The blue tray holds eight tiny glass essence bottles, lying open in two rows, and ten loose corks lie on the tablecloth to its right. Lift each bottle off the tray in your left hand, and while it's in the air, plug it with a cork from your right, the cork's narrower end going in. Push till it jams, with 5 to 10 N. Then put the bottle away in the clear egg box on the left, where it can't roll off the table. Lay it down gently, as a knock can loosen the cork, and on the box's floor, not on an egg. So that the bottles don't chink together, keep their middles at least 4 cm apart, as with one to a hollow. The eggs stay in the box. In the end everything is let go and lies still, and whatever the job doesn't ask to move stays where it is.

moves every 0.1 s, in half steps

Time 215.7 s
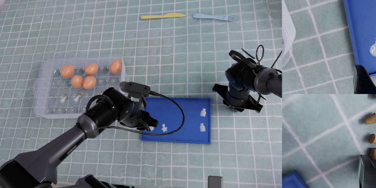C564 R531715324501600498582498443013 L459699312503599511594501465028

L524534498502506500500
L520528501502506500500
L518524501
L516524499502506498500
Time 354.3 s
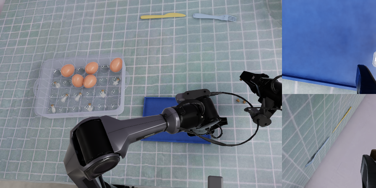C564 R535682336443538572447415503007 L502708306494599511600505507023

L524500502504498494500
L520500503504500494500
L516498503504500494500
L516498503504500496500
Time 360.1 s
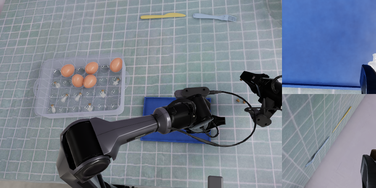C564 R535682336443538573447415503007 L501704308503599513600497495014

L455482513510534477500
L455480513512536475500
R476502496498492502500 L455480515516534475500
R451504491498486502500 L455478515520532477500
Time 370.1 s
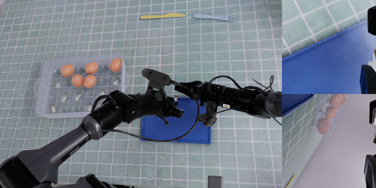C564 R488684333410520538468410471000 L486689322544584531582476448014

R491508485
R490510479
R490514473 L502500502
R490516471 L502498504
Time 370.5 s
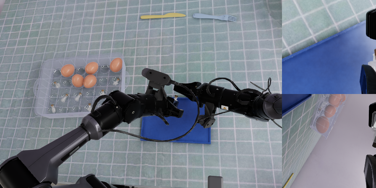C564 R487684332410518540468410470000 L486689322544584531582476448014

R492516474 L502498506
R492516476 L505496508
R494516476 L505496510
R494516476 L507496510
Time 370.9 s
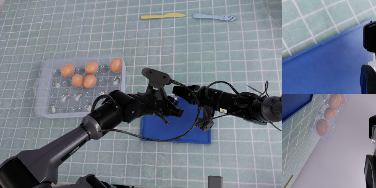C564 R486685330410518540469410470000 L486688322544584532582476448014

R494514476 L507496510
R494514476496496496500 L505498510
R494514476496496496500 L505498508
R492514476496494496500 L505498508
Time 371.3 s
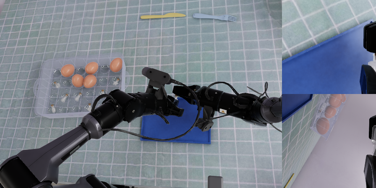C564 R486685330411518541468410471000 L486688322544584532582476448014

R492514476496494496500 L505498508
R492514476496494496500 L505498508
R494514476496494496500 L505498508
R495512480498494496500 L505496508
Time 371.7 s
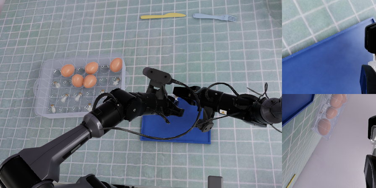C564 R486686330411519541468410471000 L486689322543585530582476448014

R495508482 L505494508
R493506484 L505490510
R495504486 L505490510
R495504488 L505490510
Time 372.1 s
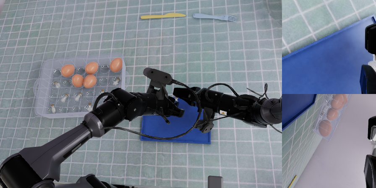C564 R486686329411519541468410472000 L486690322543586529582476448014

R495502488 L505490510504500496500
R495502490 L505490510
R495502490 L505490508
R495502490 L505490508
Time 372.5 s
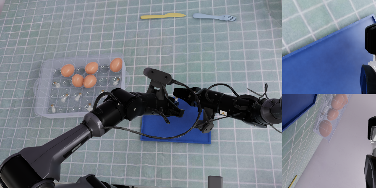C564 R486686329411519541467410472000 L486690322543586528582476448014

R495502490 L505490508
R495502492 L505492508
R495502492 L505492508
R495502490 L505492508
R495502492 L503492508
R495502492 L503492508
R495502492 L505492508
R495502490 L505492508
R495502490 L503492508
R495502492 L503492508
R498498500 L500496500
R500494506 L495498492
R513490511 L466502498500492504500
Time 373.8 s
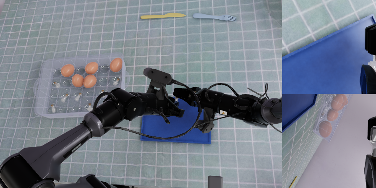C564 R486686329410520540468410472000 L486690321544585529582476448014

R525484516 L436504504499486508500
R536482524 L414508508495484512500
R558484520500508498530 L400514507489482519500
R580480525500518496530 L397526493482484525500
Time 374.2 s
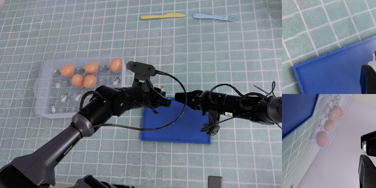C564 R489686325408522533468410470020 L476686329539584538588478458014

R597470539502530498518 L396536479474486528500
R577472545502528500500 L422538467472492524500
R577474547504532500500 L421538465470492524500
R587474546504536496500 L415536466468490524500
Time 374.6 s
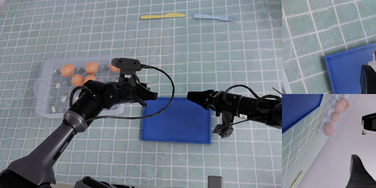C564 R499684324411525539463411473030 L464686333529588538593483468014

R598472547506540496500 L406538468466488526500
R600472551506544496500 L402542469462486527500
R596474551506544496500 L401544467458486525500
R590476550506540496500 L411544464457488523500
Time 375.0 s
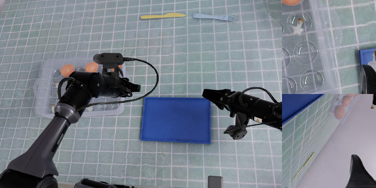C564 R510682324419529551455413479030 L449686337517592534597489481014

R582476548506536498500 L413542462455486521500
R573476545508534497500 L411542462453486521500
R565478544508532499500 L419540460455486519500
R553480544506526500500 L423552455449488518500
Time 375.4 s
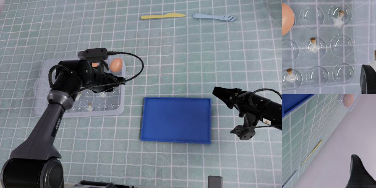C564 R516681325424531558451415481030 L436688340507597525600495492014

R543482543504522502500 L426564451443486516500
R537482542504520504500 L448558445449492512500
R533480540504518504500 L475562436453496509500
R533480540504518504500 L495564432454500505500
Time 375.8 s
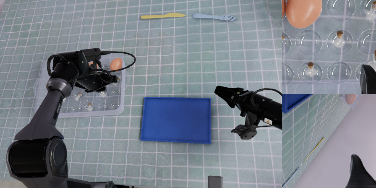C564 R518681326426531559450415482030 L428694341502599512600498499014

R533480540504518504500 L501558432458500505500
R524484532504516504500 L505554431458502505500
R514486523504510504500 L507552431460502505500
R507488516504506502500 L509550429460502503500
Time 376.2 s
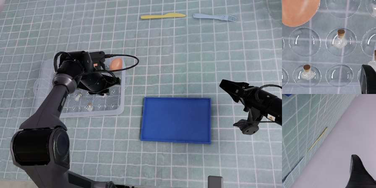C564 R521680329430530565450414485030 L429700340501600505600499500014

R503492508 L507542429464502502500
R498496504 L507540431466504504500
L507538431468504504500
L507540429468502504500
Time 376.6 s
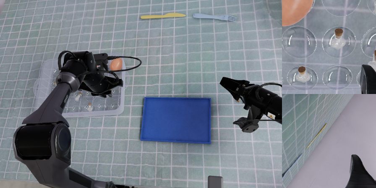C564 R521679330430529566450415484030 L430703339501600501600499499014

L503538430468502504500
L503538434470502504500
L504538436472504504500
L504532438474504504500
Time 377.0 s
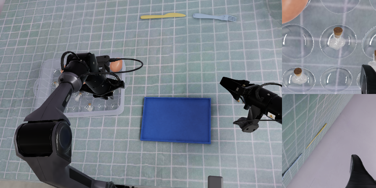C564 R521679330430529566450415484030 L431705339501600499600499500014

L502528438474504504500
L500524436472504504500
L500524436472504504500
L500524436472504504500
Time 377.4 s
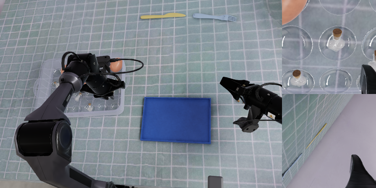C564 R521679331430529566450415484030 L431706338501600499600499500014

L500522436472504504500
L500518444476502504500
L499510458482502503500
L498504474488500501500
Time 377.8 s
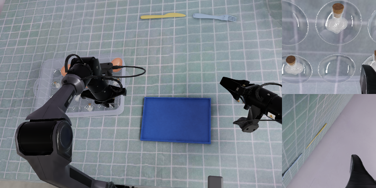C564 R521679331430529566450415484030 L431708332500600490600500498014

L499500488
L500500496
hold
hold
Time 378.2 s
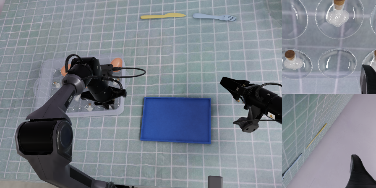C564 R521679331430529566450415484030 L431708331499599488600500498014

hold
L500498502502500500514
L500498502502500500509
L498496502
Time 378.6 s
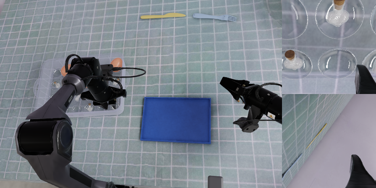C564 R521679331430529566450415484030 L431708331499599488600500498024

L500494502
L492468503510500499500
L482440503518500499500
L498410494530504500500
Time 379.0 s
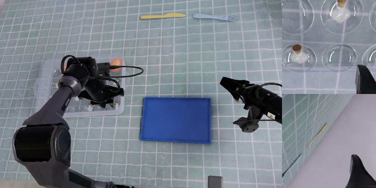C564 R521679331430529566450415484030 L430703331500600494600500499023

L517392483538508503500
L546420471530514504500
L564456463522516502500
L574480463514516503500
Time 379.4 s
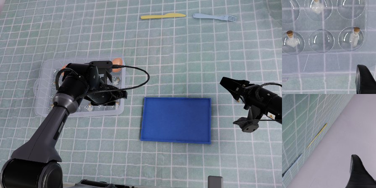C564 R521679331430529566450415484030 L438691326499600509600502490023

L554490474512510501500
L557490478514510501500
L565490477516514499500
L576488475518518497500
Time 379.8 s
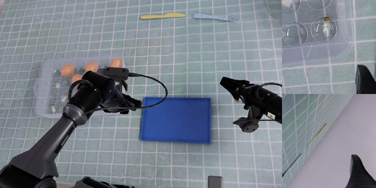C564 R521679331430529566450415484030 L448691321498599513598504482023

L559490484516514497500
L561490484516512495500
L569490479516514493500
L580488474517518491500
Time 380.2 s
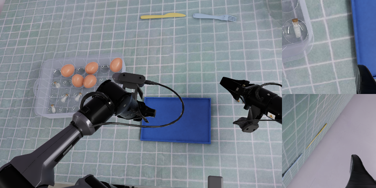C564 R521679331430529566450415484030 L458690316500598518596505474023

L561490482514514493500
L557490484513510491500
L553490486513510491500
L555492486511510491500
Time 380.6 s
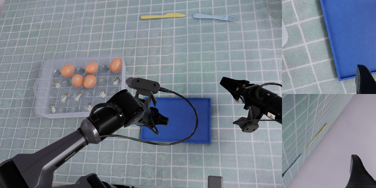C564 R521679331430529566450415484030 L467689312504597523594504467023

L549492489509508491500
L537494491508506493500
L532496496508506495500
L530496498508504495500
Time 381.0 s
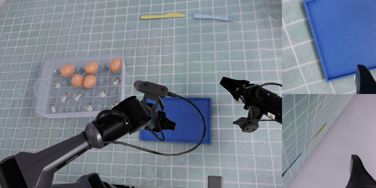C564 R521679331430529566450415484030 L472689310506597525593503464023

L530496498506504494500
L528496500506504494500
L528494500506504494500
L528494500506504494500
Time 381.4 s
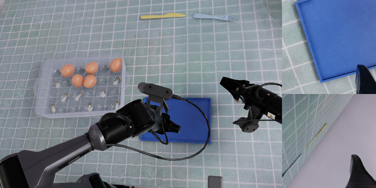C564 R521679331430529566450415484030 L475689308507596526593503462023

L526494500506504494500
L522492504506502494500
L519492507506502494500
L515492507506502494500
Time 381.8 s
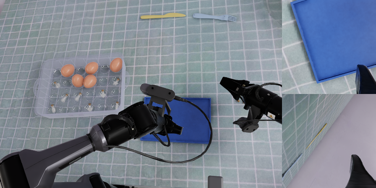C564 R521679331430529566450415484030 L476689308508596527592503462023

L515492507504502494500
L515492507504502496500
L515492507504502496500
L512494505504502496500
L508496505
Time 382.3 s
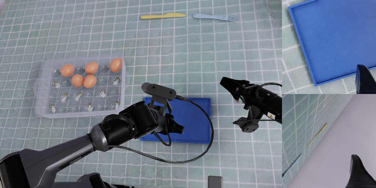C564 R521679331430529566450415484030 L478688309510596528592502461023

L504498504
hold
hold
hold
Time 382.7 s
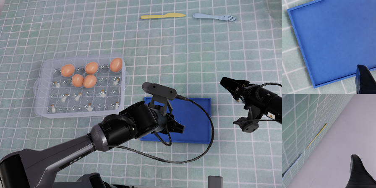C564 R521679331430529566450415484030 L478688309510595528592502461023

hold
hold
hold
hold
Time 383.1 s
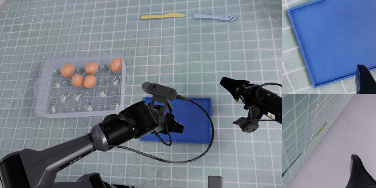C564 R521679331430529566450415484030 L478688309510595528592502461023

hold
hold
hold
hold
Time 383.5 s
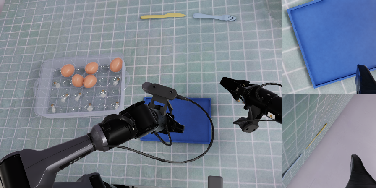C564 R521679331430529566450415484030 L478688309510595528592502461023

done
